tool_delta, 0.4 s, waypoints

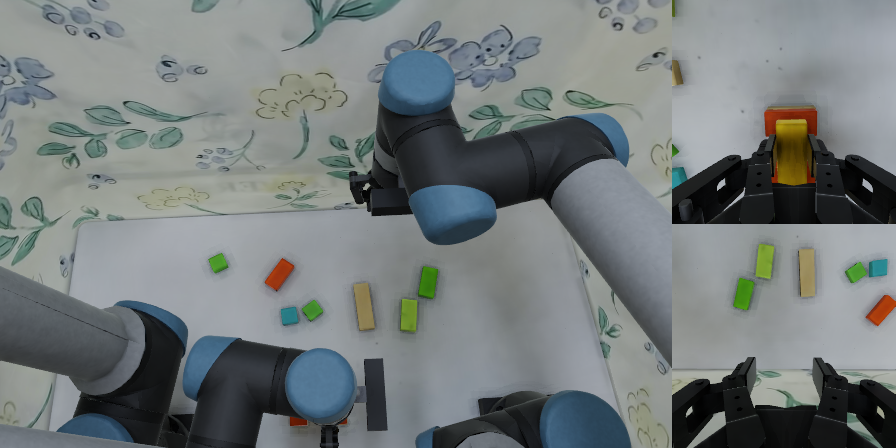R 76 711 339, 0 100 0, -100 0 -5, 50. L -24 860 58, 0 100 -1, 3 -1 -100, 26. Camera 931, -2 92 40, 100 2 0

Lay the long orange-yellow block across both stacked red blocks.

R500500500500500500499 L498500507500499500474
